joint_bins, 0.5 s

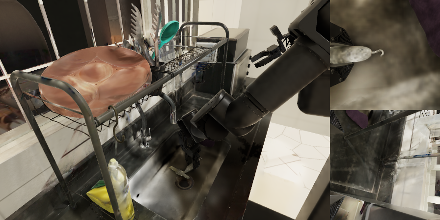R joints 34 -7 -59 -138 -5 41 75, 266 -439 291, 75 33 -57, 38 -93 -3, 103. L joints -41 19 -83 -56 -17 16 -48, 375 94 -107, -4 -14 -99, -94 34 -1, 32. Camera 80 769 666, 48 -72 -51, -84 -54 -4

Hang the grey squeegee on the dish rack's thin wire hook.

128 128 128 128 128 128 128 255 127 135 129 110 127 138 123 0
